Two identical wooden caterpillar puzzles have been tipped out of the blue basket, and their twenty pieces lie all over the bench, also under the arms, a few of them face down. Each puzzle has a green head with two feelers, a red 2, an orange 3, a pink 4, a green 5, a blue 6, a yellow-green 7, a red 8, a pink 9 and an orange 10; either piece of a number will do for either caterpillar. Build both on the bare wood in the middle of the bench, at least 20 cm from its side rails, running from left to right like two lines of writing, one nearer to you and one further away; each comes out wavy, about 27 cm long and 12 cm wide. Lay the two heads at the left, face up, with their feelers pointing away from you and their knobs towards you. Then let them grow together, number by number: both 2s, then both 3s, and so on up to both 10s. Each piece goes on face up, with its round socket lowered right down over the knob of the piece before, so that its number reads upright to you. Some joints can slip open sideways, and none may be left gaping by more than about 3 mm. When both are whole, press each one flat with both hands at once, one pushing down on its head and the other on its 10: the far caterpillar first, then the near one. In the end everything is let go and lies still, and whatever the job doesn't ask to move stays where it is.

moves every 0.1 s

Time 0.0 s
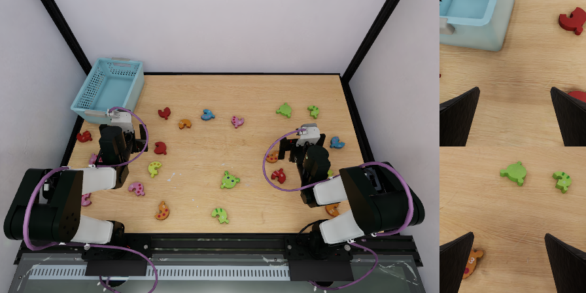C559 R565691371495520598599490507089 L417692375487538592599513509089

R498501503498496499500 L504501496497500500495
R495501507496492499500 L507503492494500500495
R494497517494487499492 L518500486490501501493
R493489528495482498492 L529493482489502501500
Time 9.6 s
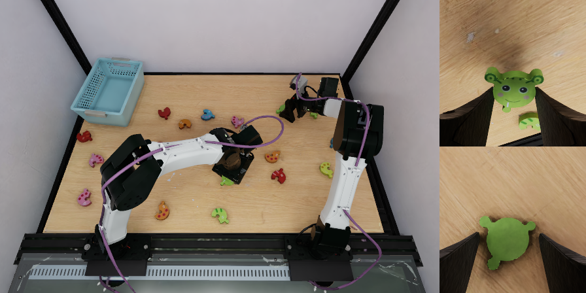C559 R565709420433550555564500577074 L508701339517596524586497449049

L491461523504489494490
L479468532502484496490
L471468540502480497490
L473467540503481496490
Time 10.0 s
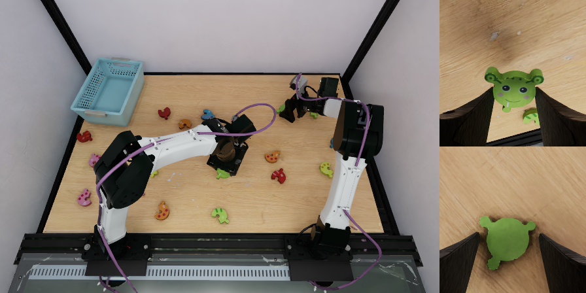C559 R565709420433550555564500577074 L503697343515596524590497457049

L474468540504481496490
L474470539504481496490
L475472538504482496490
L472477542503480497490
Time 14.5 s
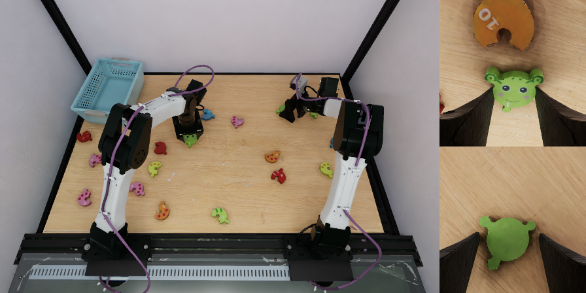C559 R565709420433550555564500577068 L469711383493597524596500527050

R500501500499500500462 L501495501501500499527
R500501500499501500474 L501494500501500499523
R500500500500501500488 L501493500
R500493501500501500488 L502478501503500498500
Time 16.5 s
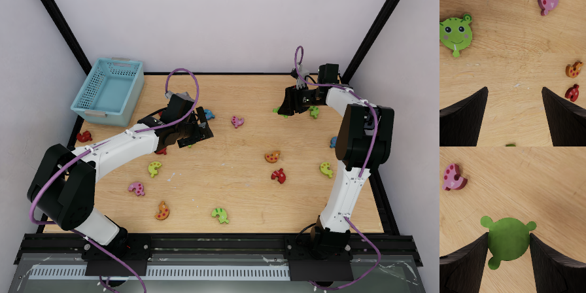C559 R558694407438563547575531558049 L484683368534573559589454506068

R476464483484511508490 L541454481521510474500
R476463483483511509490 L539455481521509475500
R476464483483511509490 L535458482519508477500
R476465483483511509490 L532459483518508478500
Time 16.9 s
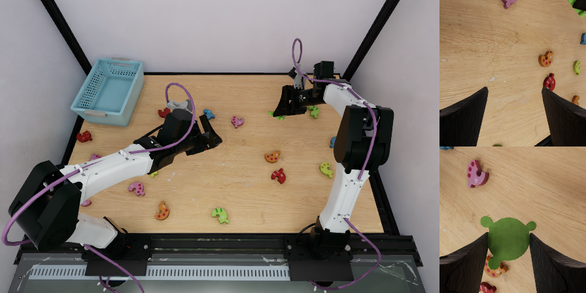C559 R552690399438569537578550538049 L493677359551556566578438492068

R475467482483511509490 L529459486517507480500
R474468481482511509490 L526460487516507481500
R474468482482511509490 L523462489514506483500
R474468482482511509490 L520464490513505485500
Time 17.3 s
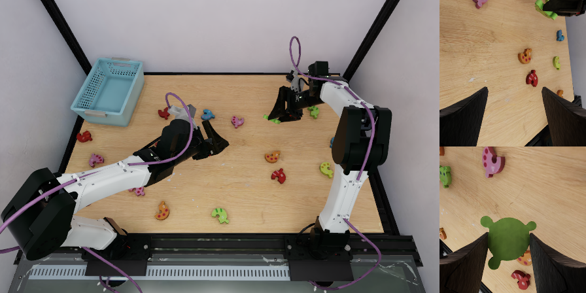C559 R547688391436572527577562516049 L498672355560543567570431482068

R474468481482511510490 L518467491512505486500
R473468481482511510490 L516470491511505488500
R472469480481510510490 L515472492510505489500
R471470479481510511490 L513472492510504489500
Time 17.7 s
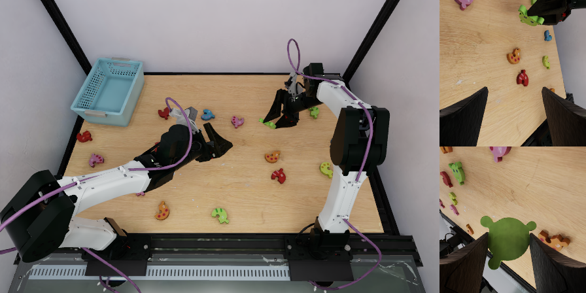C559 R542687385436574519575566495049 L501670353564536568565428477068

R470470478480510512490 L512474493509504490500
R470470478480511512490 L511476493508504491500
R471470477480511512490 L509477495507503492500
R471471475479511512490 L508478496507503493500
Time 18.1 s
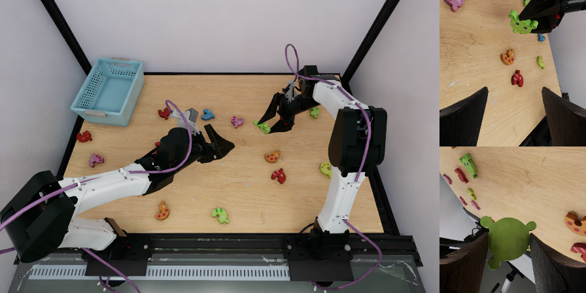C559 R536684379432573509568567469049 L503668351566532568562426474067

R471472474478511513490 L507480496506503494500
R470473475478511513490 L506480497506503494500
R470474475478511513490 L506481497505503495500
R470473476479510513490 L506481497505503495500
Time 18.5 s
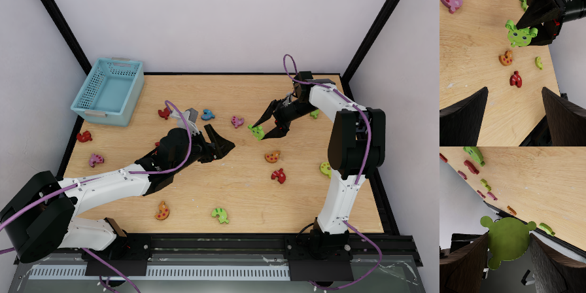C559 R531682372429570501560562449049 L503668351567530568561426473068

R471473478480510513490 L505483497505503495500
R472472481482510513490 L505488497503502496500
R474473483484509512490 L503494498502502498500
R475473485487508512490 L502500498
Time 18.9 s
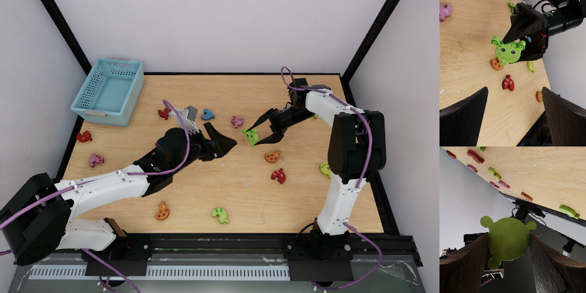C559 R524679365423564494548551429049 L504663351569524569557424469067

R478474487489507511490 L500502499
R480475487490506510490 L500503499
R484477492494504509490 L500503499
R485479493495503508490 L499504500
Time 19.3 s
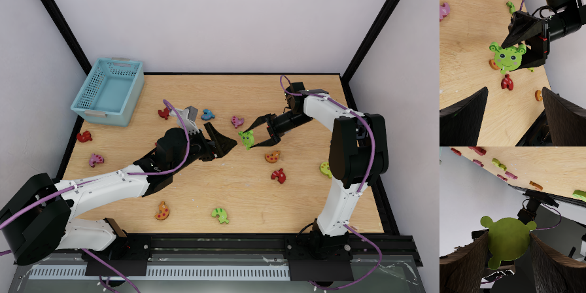C559 R521677361421560492541544420049 L505663351569524568557424469068

R486480493496503508490 L499503500
R487481492496502507490 L499503500
R487480491496502507490 L499502500
R487479492497502508490 L499502501
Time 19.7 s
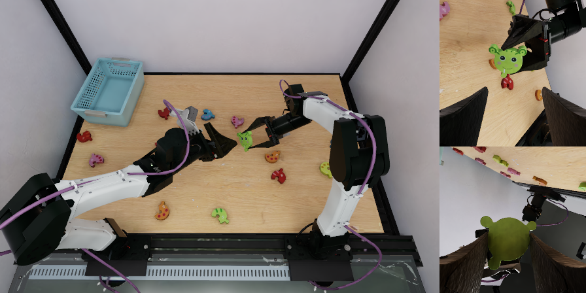C559 R520676359420559491538539416049 L505663351569524568557424469068

R488481493498501507490 L499502501
R489482493499501507490 L499502501
R489482494499500507490 L499502500
R490483495500500506490 L499502500
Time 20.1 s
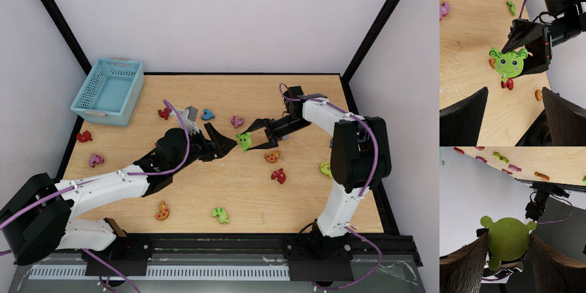C559 R519676358419557490536536414049 L505663351569524568557424469068

R491483496501499506490 L499502501
R491483497502499506490 L499502501
R492483497503499506490 L499502500
R492483497503499506490
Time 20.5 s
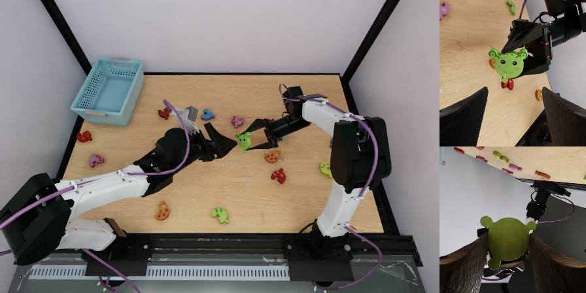C559 R518676358419557490535535413049 L505663351569524568557424468068

R492483497503498506490 L500502500
R493485498503498505490
R495490499502499504490
R498495501
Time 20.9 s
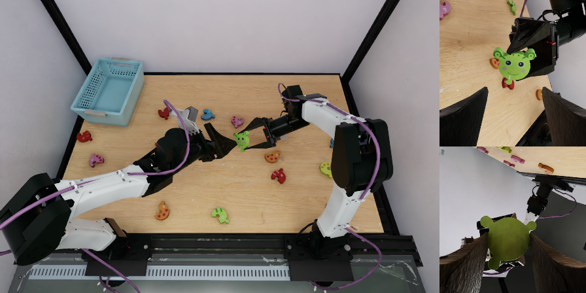C559 R516672357416553490535538414049 L505663350569524568557424469067

R500498502
hold
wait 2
L508502505
L516504509501499500500
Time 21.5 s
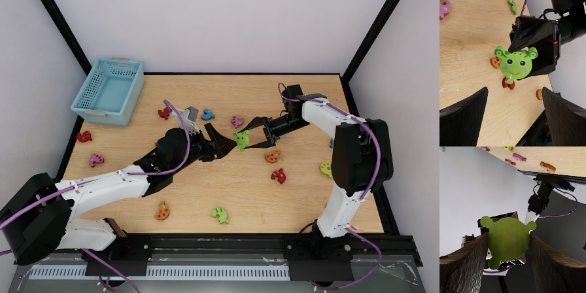C559 R516672357416553490534539415049 L505665351569526568558425469067

L522506513
L526498514502499497500
L522484513505499494500
L520479513506499493500
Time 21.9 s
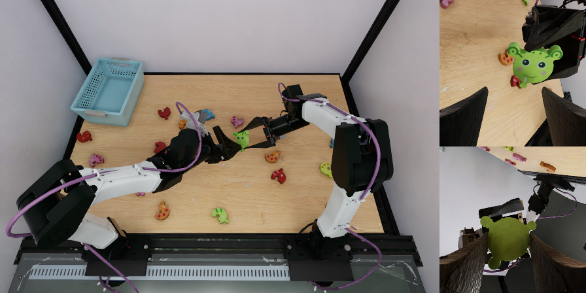C559 R516672357416553490534539415049 L509672353568532566562426472067

L519479512506499493500
L518482511505499494500
L517484509504499494500
L516483508504499494500
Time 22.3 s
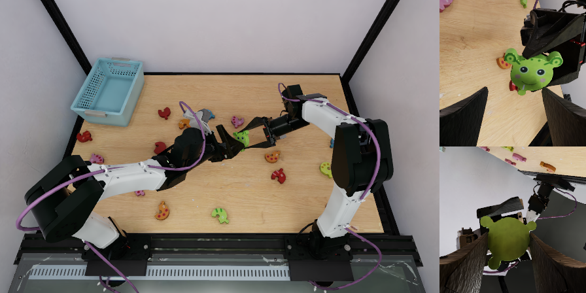C559 R516672357416553490534539415049 L511673354568531567561426472067

L516482509504499494500
L516482509504500494500
L517483509504500494500
L516483508504500494500
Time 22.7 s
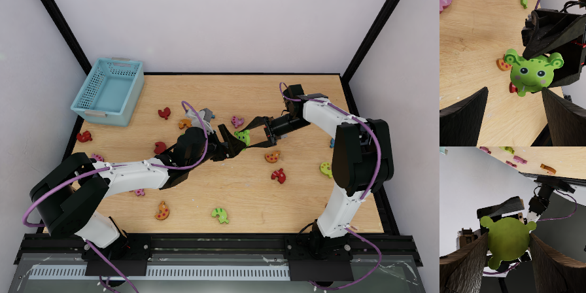C559 R517672358416554492534539415049 L512674355568531567562426472067

R498499498 L515483507504500494500
R496498497 L514482506504500494500
R496497497 L514481506504500494500
R496497497 L514481506504500494500
R496497497 L514481505504500494500
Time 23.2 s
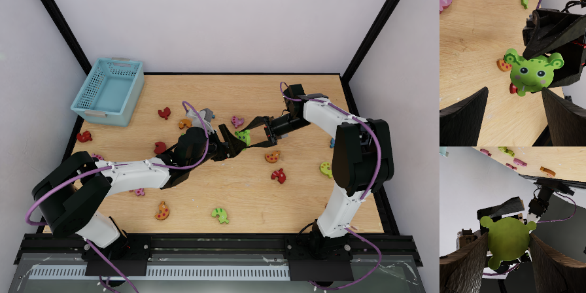C559 R518672358417555492534540415049 L513674356568531567562426472067

R496497497 L514481505504500494500
R496497497 L513481505504500494500
R496497496498498502490 L513480504504500494500
R496496495498498502490 L513480504504500494500
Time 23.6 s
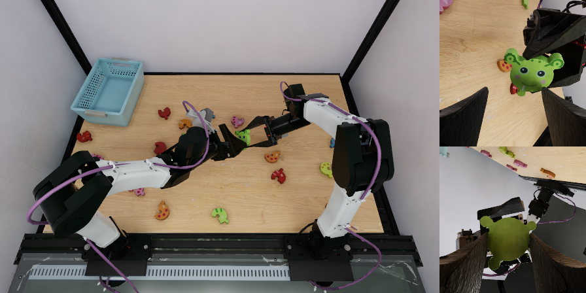C559 R518673359417555493534541415049 L513674356567531567562427472067

R496496495498499502490 L513480504504500494500
R496497495497499502490 L513481504504500494500
R496497495497499502490 L513481504504500494500
R496497494497499502490 L513481504504500494500
R496497494497499502490 L513481504504500494500
R496497495497499502490 L513481503504500494500
R496497494497499502490 L513481503504501494500
R496497494497499502490 L500500500500500500500
R496497494497499502490
R496497494497499502490
R496497494497499502490
R496497494497499502490 L501500500500500500469
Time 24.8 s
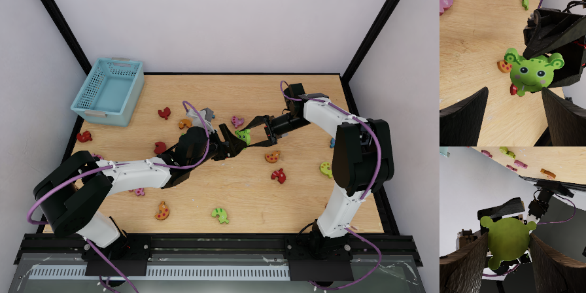C559 R518672359417555493534541416049 L513674356567531567562426472063

R496497494497499502490 L501500500500500500469
R496497494496499502490 L499502500500499501477
R497497495496499502490 L498503501
R498497495496499502490 L498503501
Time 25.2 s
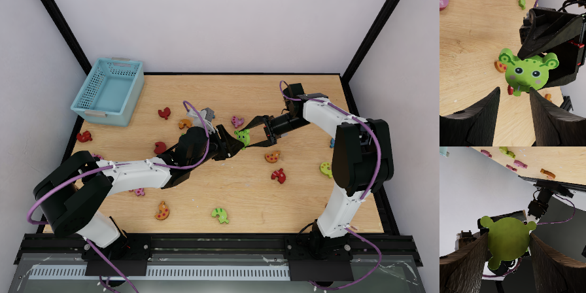C559 R517673359417555493534541416049 L514673356568530567561426471036

R498497495496499502490 L498503501
R498497495497499502490 L498502501
R498497495497499502490 L498502501
R498497495497499502490 L498503501
R498497495497499502490 L498503501
R498497495497499502490 L498503501
R498497495497499502490 L498503501
R498497495497499502490 L498503501
R498497495497499502490 L498503501
R498497495497499502490 L498503502
R498497495497499502490 L498503501
R498497495497499502490 L498503501
R498497495497499502490 L498503502
R498497495497499502490 L498503501
R498497495497499502490 L498503501
R498497495497499502490 L498503501499499501530
R498497495497499502490 L498503501499499501530
R497497495497499502490 L498500500500500500521
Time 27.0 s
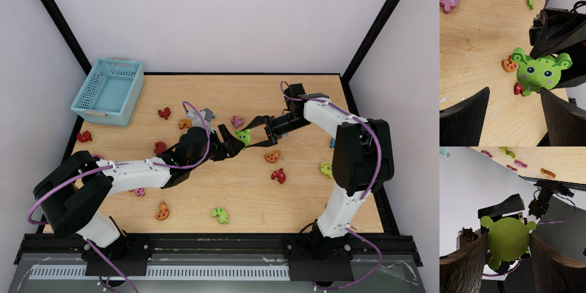C559 R518673359417555493534540415049 L512676357565533568564428474064

R496497495498499502490 L501493497
R496497495498498502490 L494493491500502498500
R496497495498498502490 L486493486499502499500
R496497496498499502490 L481491483
L479489484
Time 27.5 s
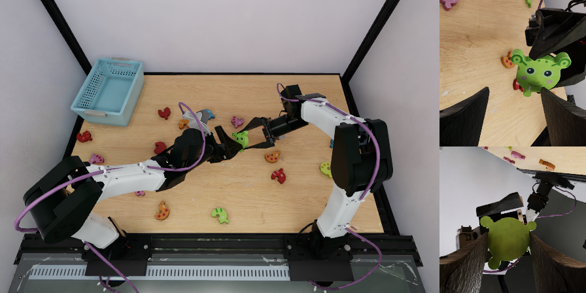C559 R515671355415551488535538415049 L509674353566533568563428473064

R504502505 L481491486
R508507510504503497490 L482493487
R509509510504503495490 L484491489500502499500
R507509509504502495490 L487488491501502498500
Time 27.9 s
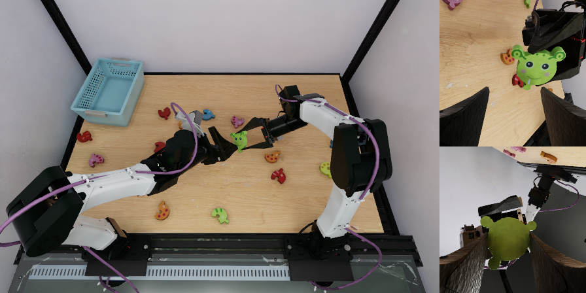C559 R514670355414549487535537414049 L505670351566532568563427473064

R507508508504502495490 L494484494502502496500
R506508507504502496490 L499481497503502494500
R503506505503501497490 L501485498503502495500
R501504503 L501485497502503495500
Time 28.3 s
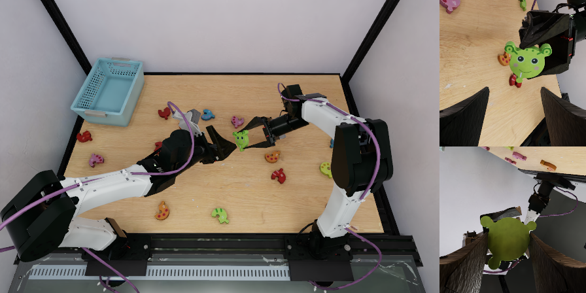C559 R516671357415552490534539414049 L504668351566530568562427472064

R500502500 L501484498502503495500
L501483498503503494500
L501483498503502495500
L501483499503502495500
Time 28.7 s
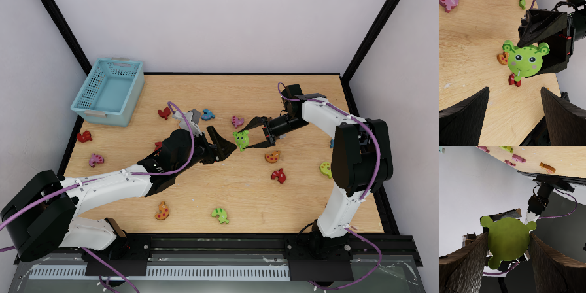C559 R516672357416553490535539415049 L505668350567530568562426472064

L501483499503502495500
L500483499503502495500
L501483499503502495500
L500485499503501495500
L501490500502501496500
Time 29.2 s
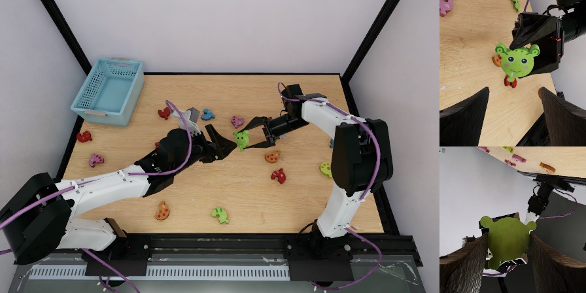C559 R516672357416553490535539415049 L505664350569526568559425469064

L501496500
hold
L499503500
L499504499
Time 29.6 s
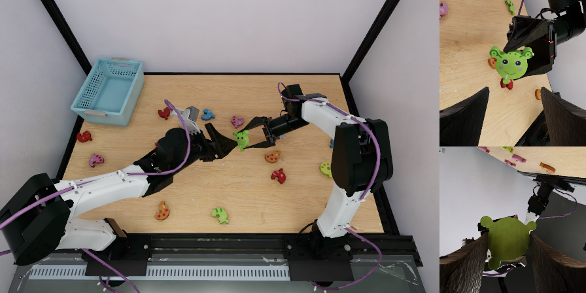C559 R516672357416553490535539415049 L505662350570524568557424468064

L499504500
L499504499
L499504499
L499504499
L499504499
L499503500
L500502500
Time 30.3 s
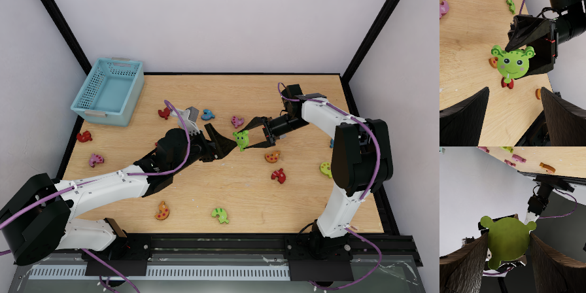C559 R516672357416553490535539415049 L505663350570524567557424468064

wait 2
L506507505
L512512510499499500500
L518515513
L521511514
L518496512502499498500
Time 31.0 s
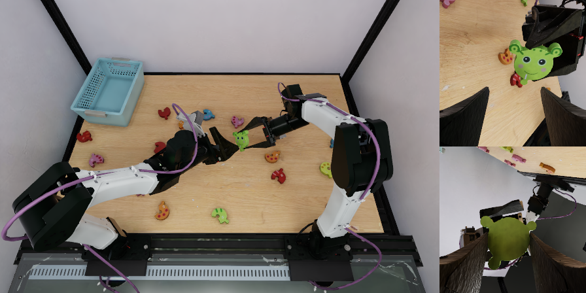C559 R516672357416553490535539415049 L507673352568531566561425472064

L519484513505499496500
L520481512505499495500
L519486510504500496500
L518491508503500497500
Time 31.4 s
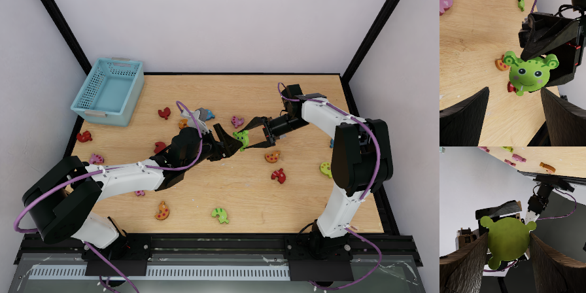C559 R516672357416553490535539415049 L510672355568529567560425472064

L516491507503500497500
L516488507504500497500
L517487507504500497500
L517488507504500497500
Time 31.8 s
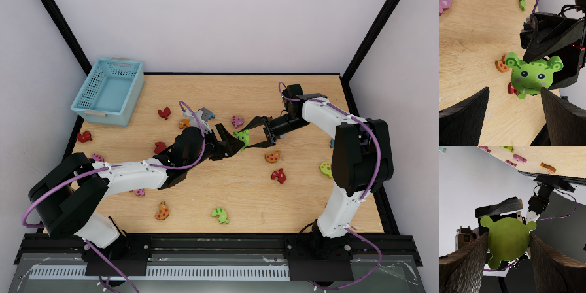C559 R517672357416553491534539415049 L512673356568529567560425472064

L517488507503500497500
R498500499 L516488506503501497500
R497500498 L515488504503501497500
R496500497 L514487504503501497500
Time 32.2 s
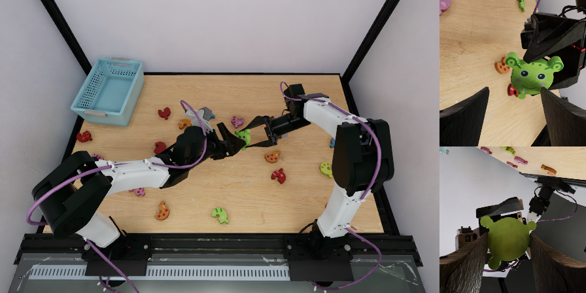C559 R517672358416553492534540415049 L512673357568529567560425472064

R496500497 L514487503503501497500
R496499497 L514487503503501497500
R496499497 L513487503503501497500
R496499497 L513486503503501497500
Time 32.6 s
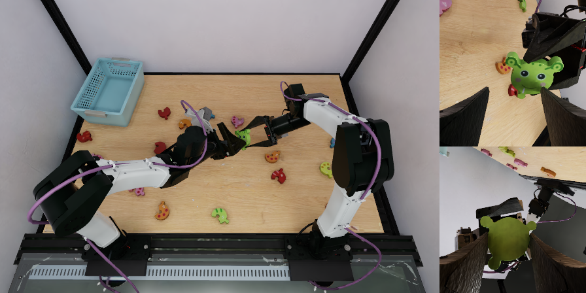C559 R518672359416554493534540415049 L512674357568529567560425472064

R496498496 L513485502504501496500
R496498496 L513485502504501496500
R496498496 L513485502503501496500
R496498496 L513485502503501496500
R496498496 L513485502504501497500
R496498496 L513485502504501496500
R496498496 L513485502504501496500
R496498495 L513485502503501496471
R496498495 L513485502503501496471
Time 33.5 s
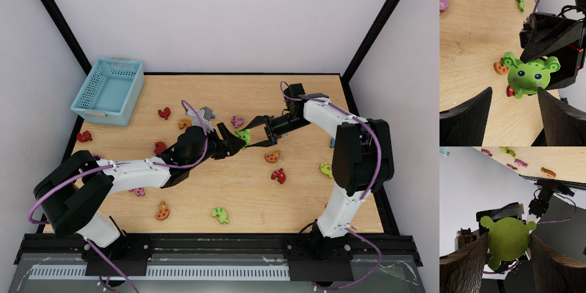C559 R518672359416554493534541415049 L514672357569528567559424471047

R496498495497499501490 L511487502503501497479
R496497494497499501490 L505495504
R496497494497499501490 L504495504
R497497494497499501490 L505495504
R496497494497499502490 L504494504
R496497494497499502490 L504494504
R496497494497499502490 L504494504
R496497494497499502490 L504494504
R496497494497499502490 L504494504
R496497494497499502490 L504494504
R496497494497499502490 L504494504
R496497494497499502490 L504494504
R496497494497499502490 L504494504
R496497494497499502490 L504494504
R496497494497499502490 L504494504
R496497494497499502490 L504494504
R496497494497499502490 L504494504
R496497494497499502490 L504495504
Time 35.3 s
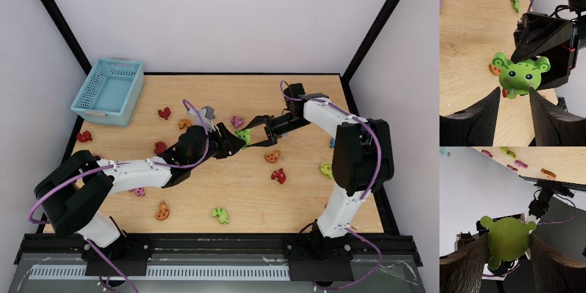C559 R518672359417555493534541415049 L515671356570527567558424470036

R496497494497499502490 L504494504502499499530
R496497494497499502490 L505494504502499499530
R496497493497498502490 L504492502502500498522
R494497492497498502490 L505487499503502497500
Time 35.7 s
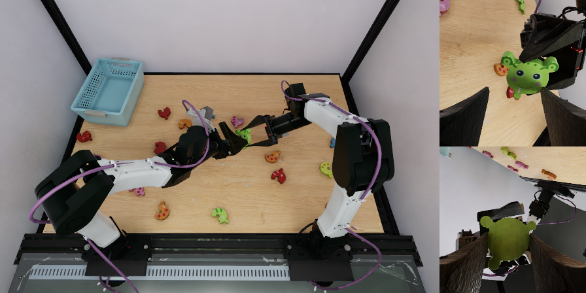C559 R518672359417555494533541415049 L514673357567529568560425473064

R494497492497498502490 L497488494502502498500
R494497493496498502490 L489488490501502499500
R494497493496498502490 L484486487
R496497493497498502490 L480486485
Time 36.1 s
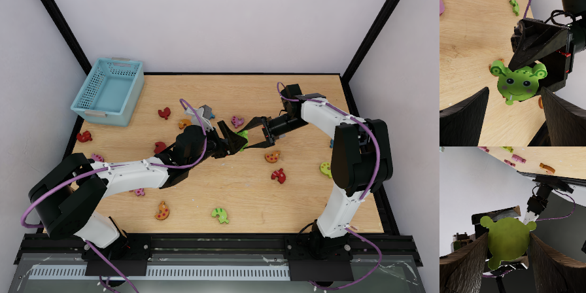C559 R515671356416553489536540416049 L513668356569525568557424470065

R503500501 L478493485
R508502508501503499490 L479502485498501503500
R507503508501503498490 L480507487497501504500
R507503507501503498490 L481509489497500504500
